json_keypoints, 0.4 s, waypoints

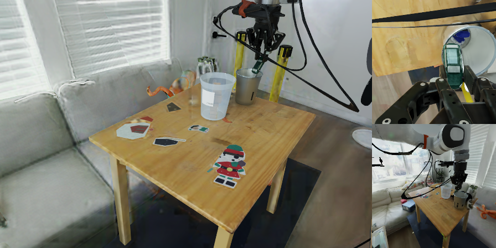R 574 -234 187, 0 -7 -100, 96 -28 2, 30. Camera 323 605 420, 48 -71 -52, -83 -56 0
{"arm": {"points": [573.9, -226.5, 307.0, 549.9, -227.4, 186.8, 597.8, -241.5, 187.7]}}

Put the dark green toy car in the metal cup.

{"arm": {"points": [602.9, -217.5, 313.3, 586.6, -238.7, 195.9, 606.1, -244.0, 195.9]}}
